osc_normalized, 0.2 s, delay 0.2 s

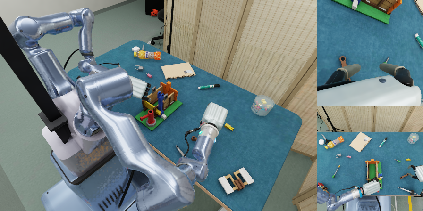R 376 -321 164, 29 49 -82, 89 19 42, 34, tips -6 68 134, -4 125 141, -12 86 85, -30 85 81, -49 91 78. L 285 -44 153, 51 -13 -85, 8 -98 20, 36, tips -8 66 135, -6 125 143, 5 86 86, 23 87 81, 41 93 79. Camera -130 -521 780, 49 47 -73, 68 -73 0

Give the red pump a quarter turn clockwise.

[0.000, 0.000, 0.000, 0.000, 0.000, 0.000, 0.21, 0.000, 0.000, 0.000, 0.000, 0.000, 0.000, 0.000, 0.000, 0.000, 0.000, 0.000, 0.000, 0.000, 0.000, 0.000, -0.074, -0.077, -0.069, 0.102, -0.115, -0.177, 0.17, 0.000, 0.000, 0.000, 0.000, 0.000, 0.000, 0.000, 0.000, 0.000, 0.000, 0.000, 0.000, 0.000, 0.000, 0.000]
